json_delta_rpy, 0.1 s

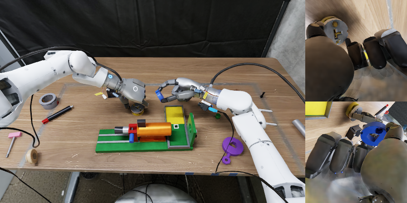R 543 -17 135, -29 84 -45, -95 -21 22, 55, tips -63 -134 229, -61 -203 229, -27 -140 130, -8 -146 122, 9 -152 116. L 582 102 36, 41 7 -91, 17 -98 0, 55, tips -65 140 220, -68 209 219, -28 152 127, -8 158 118, 9 162 111. Camera 64 4 642, 67 3 -74, 2 -100 -2

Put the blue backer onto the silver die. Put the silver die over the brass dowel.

{"right": {"grip": 0.49}, "left": {"position": {"x": -0.1, "y": -0.3, "z": -0.9}, "grip": 0.49}}
